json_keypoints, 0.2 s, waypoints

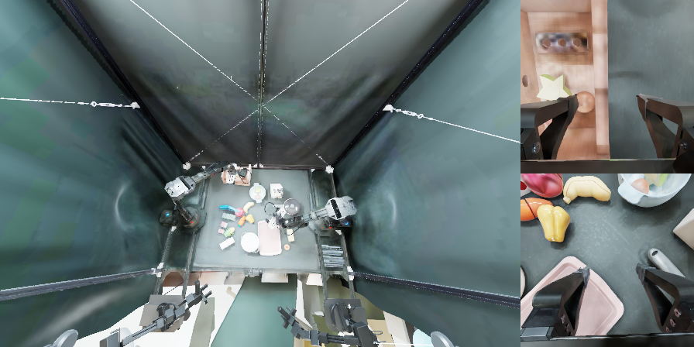R 25 -83 66, 41 47 -78, 77 -64 1, 63. L 275 181 89, -4 -12 -99, -100 9 3, 62. Camera -227 7 1228, 44 -2 -90, 2 -100 3
{"right": {"points": [-23.7, -139.1, 160.2, -6.5, -55.9, 65.8, 56.9, -109.2, 66.7]}, "left": {"points": [279.8, 195.6, 208.4, 234.0, 184.7, 90.7, 315.3, 177.0, 88.1]}}

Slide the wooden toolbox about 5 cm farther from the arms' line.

{"right": {"points": [-23.7, -139.1, 160.1, -6.5, -55.9, 65.8, 56.9, -109.2, 66.7]}, "left": {"points": [269.1, 231.6, 274.7, 225.1, 218.2, 156.3, 307.5, 211.0, 155.4]}}
